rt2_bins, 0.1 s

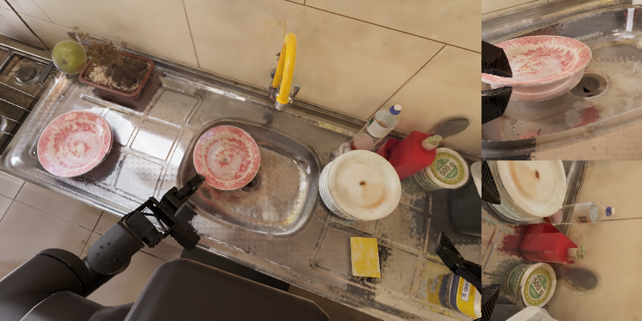R 380 -447 197, 76 30 -58, 39 -92 2, 95. L 312 200 3, 77 -21 -60, -53 32 -79, 13. Camera 168 12 822, 29 11 -95, 34 -94 0

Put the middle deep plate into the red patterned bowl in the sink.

0 128 128 128 128 128 128 0 123 130 133 128 128 128 217
